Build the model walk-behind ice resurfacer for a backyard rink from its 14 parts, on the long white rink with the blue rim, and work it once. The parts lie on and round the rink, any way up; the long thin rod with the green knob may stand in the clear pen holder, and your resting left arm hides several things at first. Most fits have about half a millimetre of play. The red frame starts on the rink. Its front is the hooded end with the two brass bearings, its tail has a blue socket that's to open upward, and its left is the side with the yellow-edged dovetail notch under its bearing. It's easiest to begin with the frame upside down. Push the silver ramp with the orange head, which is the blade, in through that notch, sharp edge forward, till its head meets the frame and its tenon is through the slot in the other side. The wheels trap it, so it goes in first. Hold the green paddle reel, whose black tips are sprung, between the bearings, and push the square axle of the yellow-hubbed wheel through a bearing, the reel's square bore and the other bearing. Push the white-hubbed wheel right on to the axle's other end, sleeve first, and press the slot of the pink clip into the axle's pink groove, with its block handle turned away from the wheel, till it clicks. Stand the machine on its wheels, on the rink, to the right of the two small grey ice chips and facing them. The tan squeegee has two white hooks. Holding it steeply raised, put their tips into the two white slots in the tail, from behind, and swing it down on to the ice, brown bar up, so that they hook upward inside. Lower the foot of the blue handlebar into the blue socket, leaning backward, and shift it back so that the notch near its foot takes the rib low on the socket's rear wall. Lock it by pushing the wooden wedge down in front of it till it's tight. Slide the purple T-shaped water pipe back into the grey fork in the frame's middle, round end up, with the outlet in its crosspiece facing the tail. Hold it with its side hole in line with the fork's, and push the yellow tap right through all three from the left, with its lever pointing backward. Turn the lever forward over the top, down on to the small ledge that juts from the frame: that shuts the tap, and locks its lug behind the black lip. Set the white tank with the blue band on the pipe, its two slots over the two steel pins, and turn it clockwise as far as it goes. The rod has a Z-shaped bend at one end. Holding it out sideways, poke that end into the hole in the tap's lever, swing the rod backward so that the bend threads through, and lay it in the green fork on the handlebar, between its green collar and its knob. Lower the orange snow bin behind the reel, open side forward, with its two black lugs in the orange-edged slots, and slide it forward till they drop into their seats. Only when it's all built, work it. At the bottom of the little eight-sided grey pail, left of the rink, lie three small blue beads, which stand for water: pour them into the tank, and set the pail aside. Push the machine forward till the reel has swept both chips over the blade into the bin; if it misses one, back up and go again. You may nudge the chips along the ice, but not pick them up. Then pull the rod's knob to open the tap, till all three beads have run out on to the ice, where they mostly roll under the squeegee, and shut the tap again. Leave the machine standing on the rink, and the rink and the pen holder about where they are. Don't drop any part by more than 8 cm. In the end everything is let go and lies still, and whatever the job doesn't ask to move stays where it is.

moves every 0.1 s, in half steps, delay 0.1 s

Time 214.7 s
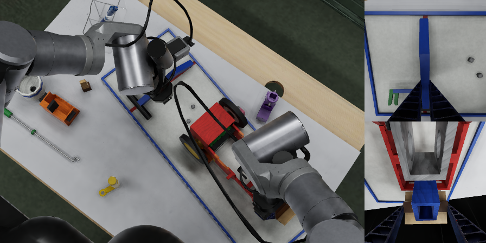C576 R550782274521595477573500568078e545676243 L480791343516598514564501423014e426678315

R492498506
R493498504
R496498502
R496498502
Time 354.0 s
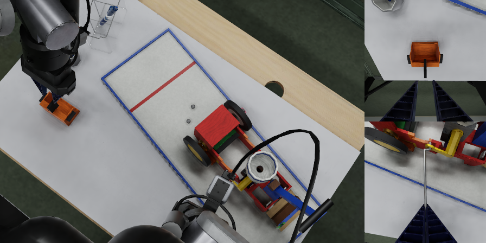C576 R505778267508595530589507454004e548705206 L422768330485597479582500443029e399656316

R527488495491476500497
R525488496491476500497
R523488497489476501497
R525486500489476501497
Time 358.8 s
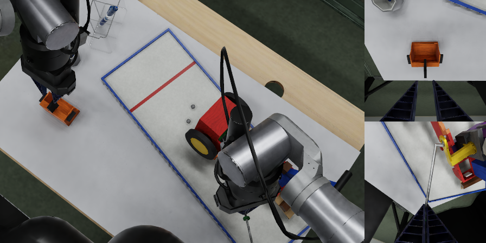C576 R525767268497598480596509527005e557673237 L422768330485597479582500443029e399656316

R489508492511510499496
R489508492511508499496
R489508492512510501496
R488508495512510501496
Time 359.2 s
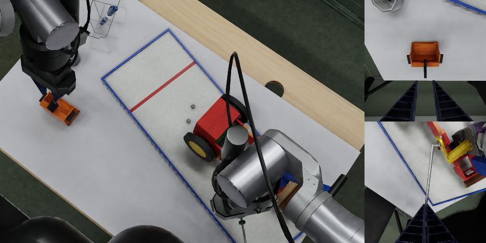C576 R523768267496599488598506520004e561674233 L422768330485597479582500443029e399656316

R488508495510510502496
R488506495510510502497
R489506497509510500497
R486506496509510500497
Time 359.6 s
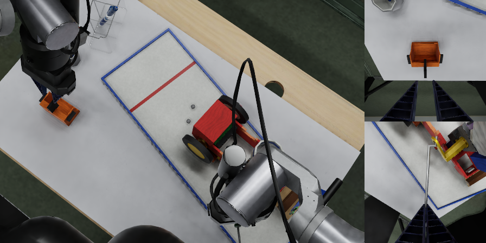C576 R521770266496600495599505512004e564675229 L422768330485597479582500443029e399656316

R487508498512510501497
R487508498512510501497
R487506498509510500497
R487506498507510501497
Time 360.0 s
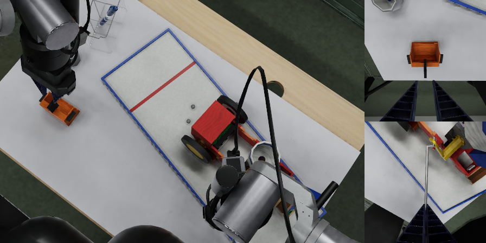C576 R519771265496600503600504504004e565677226 L422768330485597479582500443029e399656316

R486506496507510501497
R486508496509512500497
R485508497507512501497
R485506497507510501497
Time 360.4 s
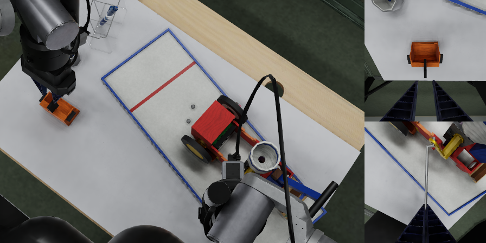C576 R516773265497600509600503495004e565679224 L422768330485597479582500443029e399656316

R486506499507510501497
R485508497507510501497e494524485
R486508499506512499497e492524486
R485506497504512500497
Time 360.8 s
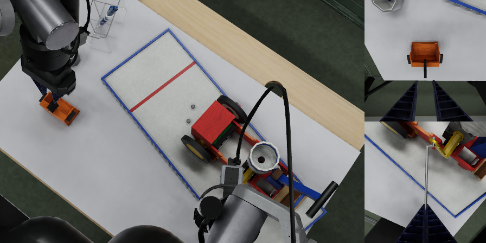C576 R514774265499599515599503487004e564682222 L422768330485597479582500443029e399656316

R487504500507512501497
R487504500506512499497
R489504497502506499497
R495502498
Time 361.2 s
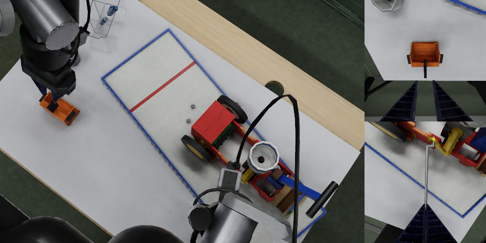C576 R512775266501598519598504478004e563685220 L422768330485597479582500443029e399656316

hold
hold
R499498503500500504497
R502498508500502509497
R503496510498502510497
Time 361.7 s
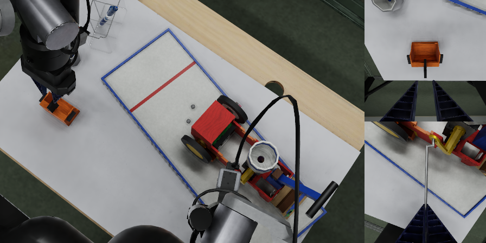C576 R512775266499598519597506478004e563685220 L422768330485597479582500443029e399656316

R505494509498500508497
R507492505497496506497
R511492503496492502497
R511494503496492502497
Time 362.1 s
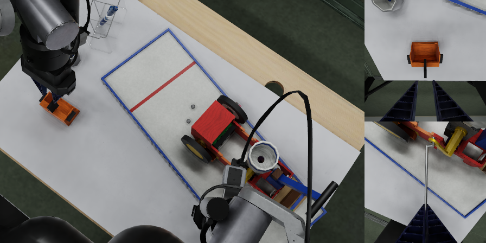C576 R512774266493598516598510480004e565684219 L422768330485597479582500443029e399656316

R511494503496492502497
R513492502496492500497
R511492503496490500497
R511492503496490502497
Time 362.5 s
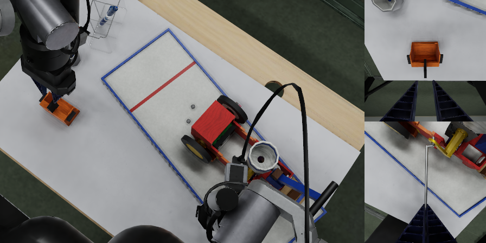C576 R514773266491599512599511487004e566681220 L422768330485597479582500443029e399656316

R511494503496492502497
R511494503496494500497
R509494504497492499497
R511494503497492499497
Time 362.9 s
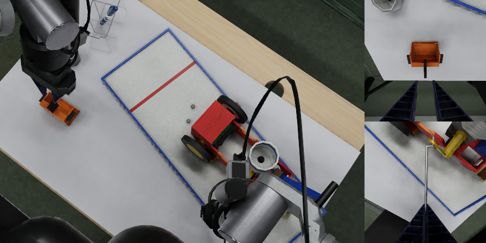C576 R516773266489599508599511493004e567680221 L422768330485597479582500443029e399656316

R510494502496492500497
R506494503
R505496504
hold
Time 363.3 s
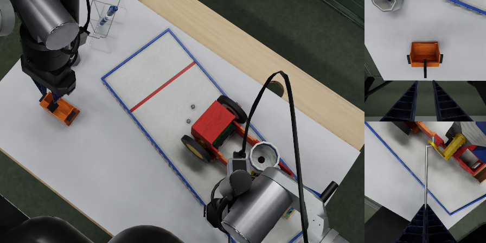C576 R517772266489599506599511497004e567678222 L422768330485597479582500443029e399656316

hold
R503498501
R505498502498498501497
R510496502496492500497
R514492504495490498497
R514492504495488498497
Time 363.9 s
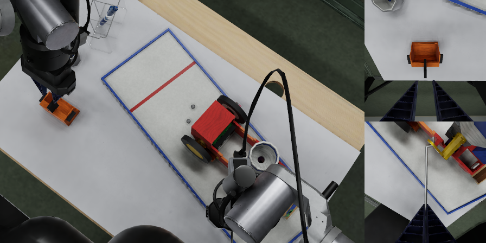C576 R519771265489599503599511501004e567677223 L422768330485597479582500443029e399656316

R513492502493486499497
R514492501493488499497
R514492506494488497497
R514494504495486496497
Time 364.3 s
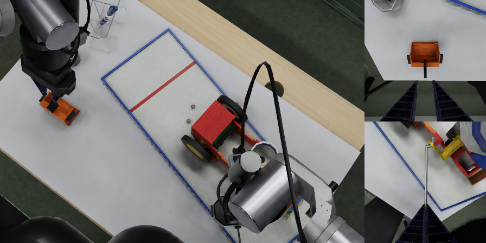C576 R521770265489599497599511510004e566676225 L422768330485597479582500443029e399656316

R513494502495486496497
R514494501494486497497
R514492504494486497497
R514494504493486495497
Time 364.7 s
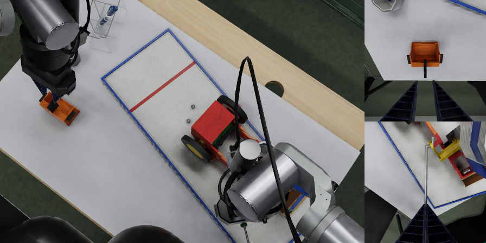C576 R524769266492599492597509520004e565674228 L422768330485597479582500443029e399656316

R513494502493486495497
R514494504494486494497
R514492504494484494497
R511492503494484494497
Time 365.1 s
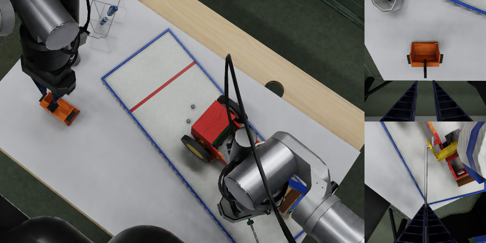C576 R526767267497599486595507531004e562673232 L422768330485597479582500443029e399656316

R514492504494484492497
R508496502495492496497
hold
hold
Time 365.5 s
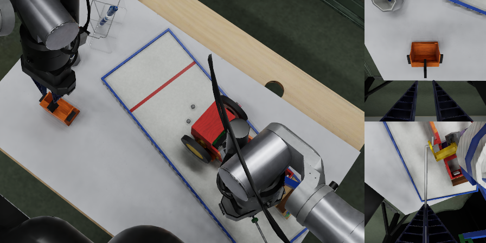C576 R528766267502599483592505538004e560672235 L422768330485597479582500443029e399656316

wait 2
R505496502498492496497
R511492503494486494497
R511492508494484494497
R513492507494486494497
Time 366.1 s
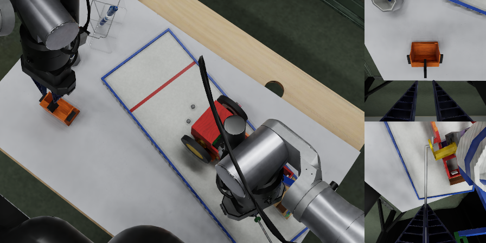C576 R530765268506598481590503544004e558671237 L422768330485597479582500443029e399656316

R511490508492484493497
R512490510492484493497
R511490512492484493497
R513490511492482493497
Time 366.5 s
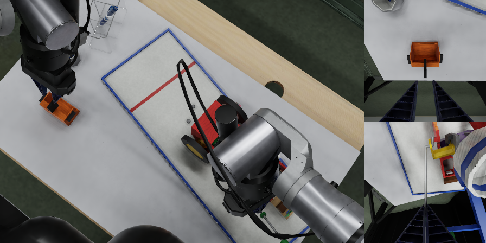C576 R532763269513596476584502554004e554670241 L422768330485597479582500443029e399656316

R512490514491482496497
R511490512491482496497
R511492512491486496497
R506496508495492498497
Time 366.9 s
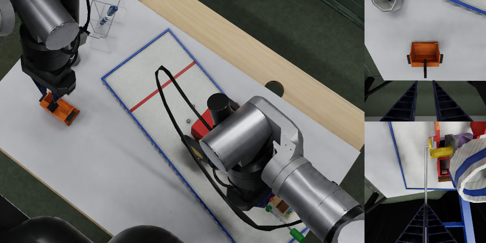C576 R534762272519594472576504565004e549669244 L422768330485597479582500443029e399656316

R504496507495492498497
R506494508492488498497e477486517
R507494512492488498497e474484519
R509494513495488498497
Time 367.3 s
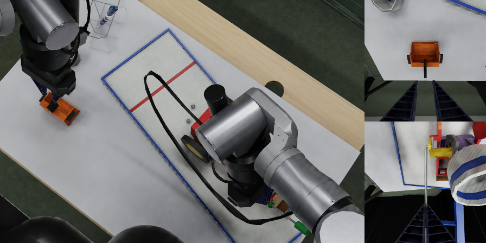C576 R535761273522592469571507570004e545668247 L422768330485597479582500443029e399656316

R506496506
hold
hold
hold
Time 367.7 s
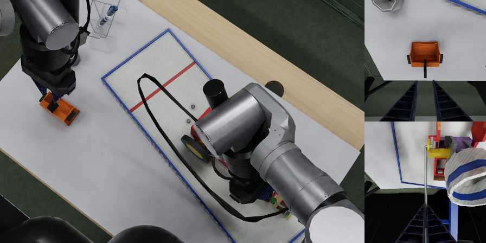C576 R536760274524592468568508573004e543667248 L422768330485597479582500443029e399656316

R499502498503502501497
R498506496504502503497
R499508498505502504497
R499508498506500506497
R500508500506500506497
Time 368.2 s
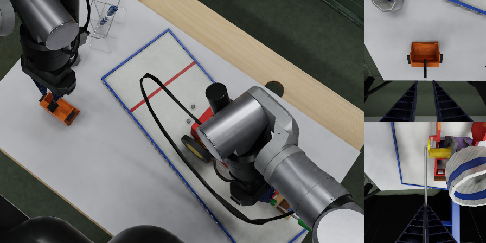C576 R536761274522593470569507572004e545667247 L422768330485597479582500443029e399656316

R497508499506500506497
R497508499506500506497
R500508500506500506497
R500510500506500506497
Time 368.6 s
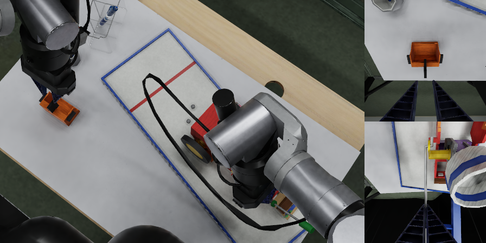C576 R537762274518595473568508573004e549666245 L422768330485597479582500443029e399656316

R498510501506500506497
R498506501
hold
hold
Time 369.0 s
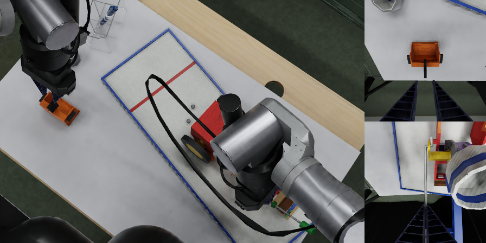C576 R537763273515596475568508573004e552667244 L422768330485597479582500443029e399656316

hold
R494504506504500498497
R490508507504498495497
R489510506502496495497
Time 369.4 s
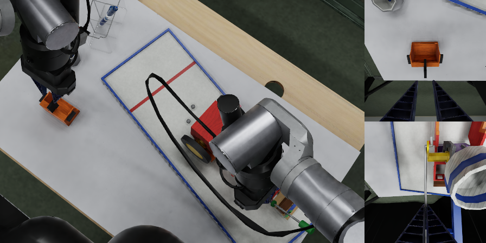C576 R536764274516596477568506573004e551667244 L422768330485597479582500443029e399656316

R489510506497498495497
R496506505
R499506503
R497506504498500496497
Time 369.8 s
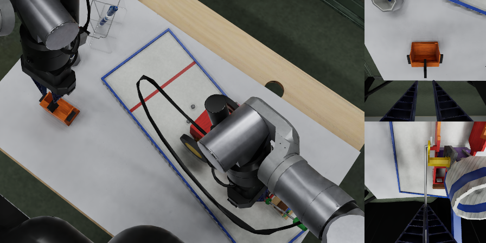C576 R534765275519595477567504574004e547668246 L422768330485597479582500443029e399656316

R496508502495500496497
R498506501495500496497
R500504500
hold
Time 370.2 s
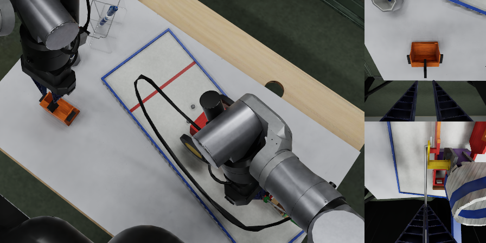C576 R534767276521594475568504574004e544669247 L422768330485597479582500443029e399656316

hold
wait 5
R502500499500500500514 L499508498
R500500500500500500509 L498516496
R500500500500500500505 L496520493
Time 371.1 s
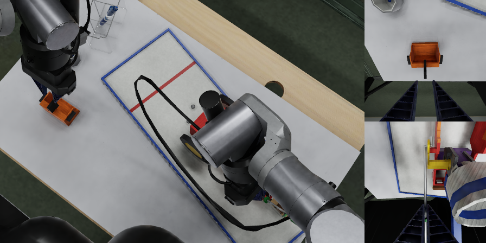C576 R534767276522594475568504574010e543670247 L422769330485597479583500444029e399657316

L494520494
L494520494
L495512496
L496512497
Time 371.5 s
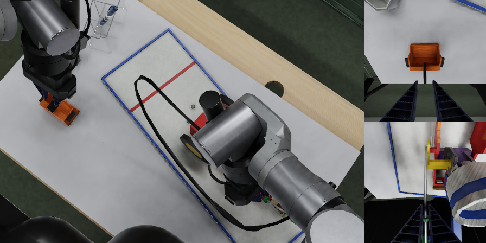C576 R534767276522594475568504574012e543670247 L422773329485597479583500444029e400659316

L496518497
L496520493
L494516494
L495514496
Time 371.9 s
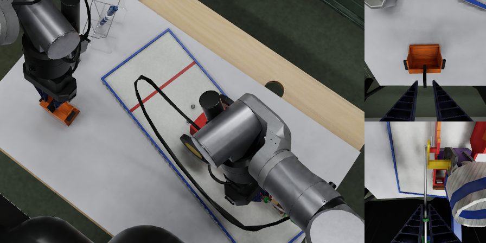C576 R534767276522594475568504574012e543670247 L421775328485597479583500444029e400660316

L496514497
L498514496
L495514496
L495510496
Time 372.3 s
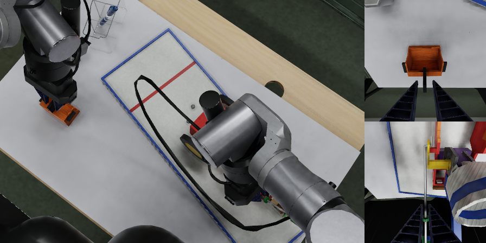C576 R534767276522594475568504574012e543670247 L421778328485597479583500444029e401662315

L496504497498500501471
L500502500498500501471
L500502500500500500485
L502502499500502500495
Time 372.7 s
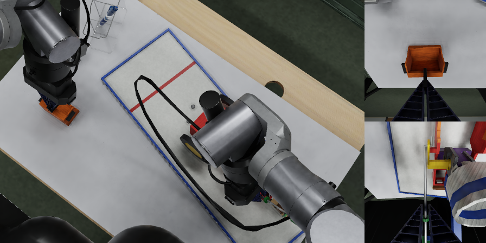C576 R534767276522594475568504574012e543670247 L420779328485596478583500444006e401663315

L502502499499502498495
L501500497500500500495
hold
hold
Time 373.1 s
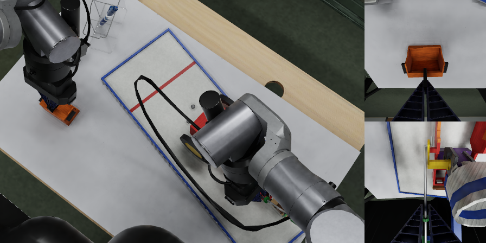C576 R534767276522594475568504574012e543670247 L420779328485596478583500444006e401663315

hold
hold
R495458507501504502500 L510458497499498498495
R491416516502510504500 L520416496499494498495
R500422521506516508523 L546428493501484497495
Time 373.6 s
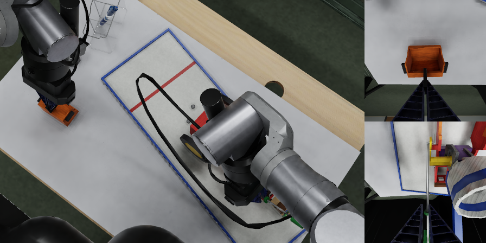C576 R533762276520594473569505572012e545668247 L421773327485596478584500445006e400660316

R508450507506520511523 L565458486501480497495
R515462499504520512513 L566468483499480498494
R512466501506520511500 L568470484500478496495
R513468500506522511500 L568474484500476496495
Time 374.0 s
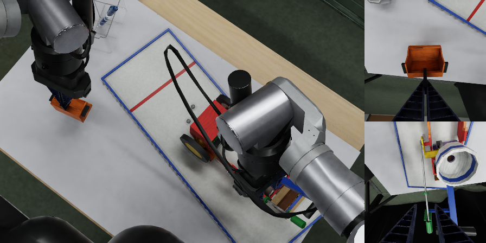C576 R535751277509596474579509561035e553661244 L433763325490597477591500459006e400654316

R511472499506522511500 L567474485499478498495
R512476498506522511500 L568476484499478498495
R511476499506522511500 L570476483501476497495e511510503
R512476498506522511500 L566478483501478497494e511510503
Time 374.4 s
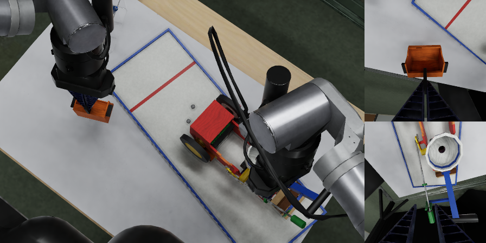C576 R538745276498597477587513548035e561658239 L446758322495597475597499477006e403654318

R511478499507522512500 L568480482498478496495
R512480498507522512500e530484471 L568480482498476496495
R513482500506520511500e526484472 L567480485501478497495
R515482499505522509500 L568482482501478497495
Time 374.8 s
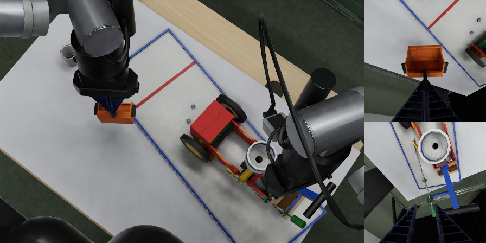C576 R541741275487597482592519534035e568655232 L460754318501597475600498495006e406655319

R513482500506524511500 L570484483500478496494
R512486498506522511500 L565486486501480497495
R512488498506522511500 L567486485501478497495
R513488500505522513500 L571486485501476497495
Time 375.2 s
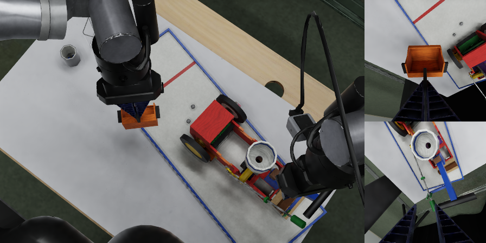C576 R544738274477597488595525519035e573654226 L473752315507597476599496513006e411656320

R515490499504520512500 L565488486501478497494
R515492499506522511500 L567488485500478496495e526520502
R513492500506524511500 L570490483501476497495e530524500
R513494500506522511500 L565492481499478498495
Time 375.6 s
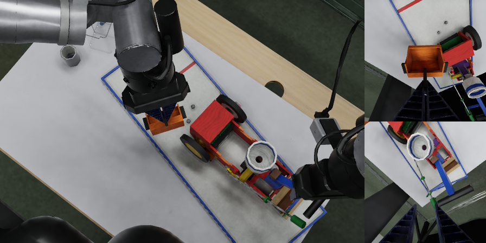C576 R548735273467594496594533503035e578654218 L489749312513597479594495534006e418659321

R513496500506522511500 L563492482499480498495
R516496496506524511500 L568494487501476497495
R514496497506522511500 L565496486501478497495
R513500500506522511500 L563498487501478497495
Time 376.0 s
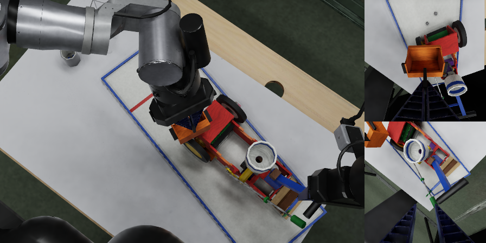C576 R550735273460592504591540491035e581654211 L501748308517597481588494547006e425661321

R513502500506524511500 L568498487501474497495
R514502497503522510500 L563498487499476498495
R514504497504520512500e506518465 L563504487499478498495
R518504500506524511500e504518461 L566508488501476497495
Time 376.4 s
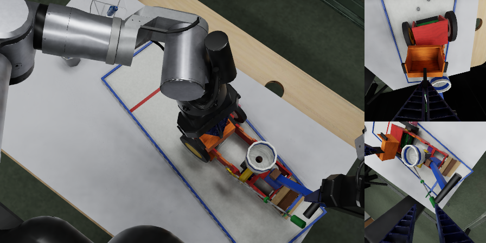C576 R553735272455588513585547478035e583656203 L514748305522596484578493562006e434664320

R520506499506524511500 L562508485501478497495
R513506500506520511500 L539532493500486500495e530536484
R513508500505520509500 L519552497500494500495e517544482
R515508499504518507500 L505556497
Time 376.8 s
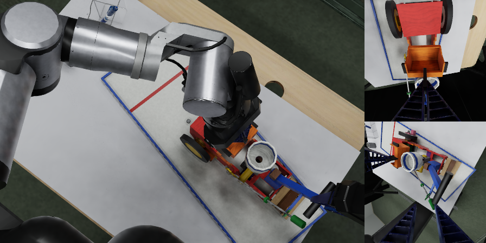C576 R556737271451584524577554467035e584658196 L525753303525596488569491572006e442668318

R511506499504514507500 L506544499500496500495
R505502502502508504500 L503524501
R512508501503514505500 L500508500
R516512500505522509500
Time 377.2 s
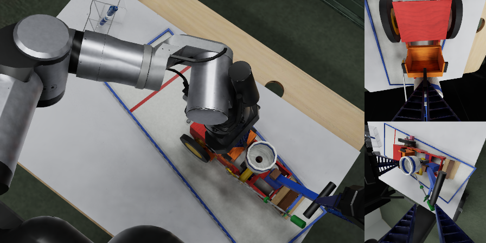C576 R558738271450581530571558461035e584660192 L526760303525596488568491573006e443673316

R518516495503522510500
R513512500504516507500
R513510500503514505500
R511508499503512505500
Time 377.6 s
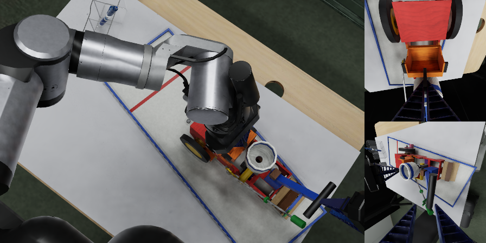C576 R560741270449577538562563454035e584661187 L526760303525596488568491573006e443673316

R512508501503512505500
R512508501503512505500
R512508501505512504500
R507504501503506501500
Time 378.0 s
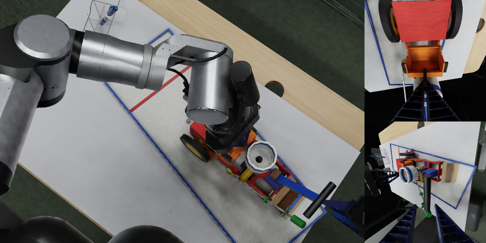C576 R562743270450574544555567450035e583663185 L526760303525596488568491573006e443673316

hold
R502498504
R502498504
R502498504
R502498504
R502498504
R502498504
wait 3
R495510507
R489520513
